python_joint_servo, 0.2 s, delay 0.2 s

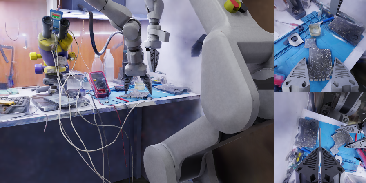R joints 74 18 170 -74 -12 49 -30, 514 -172 121, -5 5 -100, -29 96 6, 8. L joints -47 28 128 -119 -125 14 42, 430 -38 23, 31 -27 -91, -65 -76 0, 119. Camera -643 540 288, 86 -46 -21, -47 -88 1
right.servo_j([1.290, 0.310, 2.967, -1.283, -0.202, 0.859, -0.528])
right.gripper.move(0.008)
left.servo_j([-0.823, 0.486, 2.238, -2.070, -2.190, 0.253, 0.738])
left.gripper.move(0.119)

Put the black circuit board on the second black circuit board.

right.servo_j([1.110, 0.279, 2.848, -0.871, -0.251, 1.067, -0.692])
right.gripper.move(0.003)
left.servo_j([-0.819, 0.478, 2.239, -2.054, -2.189, 0.255, 0.731])
left.gripper.move(0.077)
